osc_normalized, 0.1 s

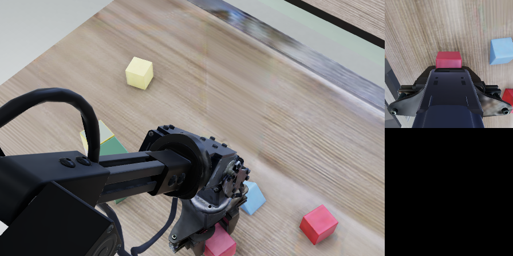R 203 13 38, 1 -1 -100, 97 -25 1, 29. Camera -4 -127 603, 45 36 -82, 62 -79 0

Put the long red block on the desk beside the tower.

[0.000, -0.002, -0.022, 0.000, 0.000, 0.000, 0.21]
